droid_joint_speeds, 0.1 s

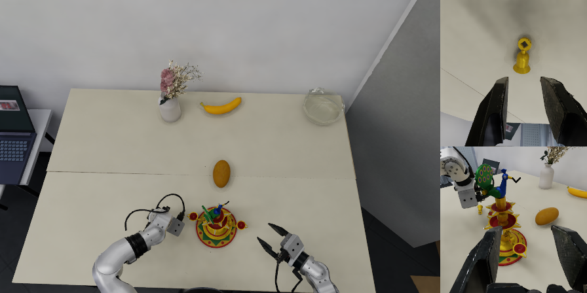R joints 36 -95 -17 -25 83 -20 31, 260 -153 201, 64 75 -17, 76 -65 0, 45. L joints -82 60 -86 -3 21 32 -74, 333 205 64, 28 32 -90, -90 43 -12, 29. Camera 72 -42 1107, 46 3 -89, 3 -100 -2

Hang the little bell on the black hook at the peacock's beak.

[0.00, 0.00, 0.00, 0.00, 0.00, 0.00, 0.00, 0.45, 0.01, -0.08, -0.16, 0.06, 0.20, 0.02, -0.01, 0.71]
